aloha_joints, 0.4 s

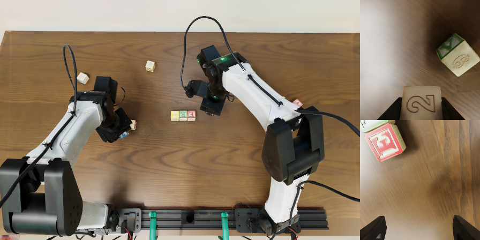R joints 24 120 97 -66 0 -46, 373 -86 85, 1 0 -100, 94 -35 1, 60. L joints -4 95 60 -55 4 -39, 279 225 70, 0 -6 -100, 61 -79 5, 30. Camera 68 33 790, 34 -1 -94, 0 -100 1
[-0.063, 1.656, 1.043, -0.959, 0.075, -0.679, 0.33, 0.427, 2.097, 1.691, -1.149, -0.003, -0.798, 0.67]

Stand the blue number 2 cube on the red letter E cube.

[-0.579, 1.496, 0.918, -0.744, -0.338, -0.960, 0.20, 0.175, 2.052, 1.675, -1.212, -0.002, -0.386, 0.67]
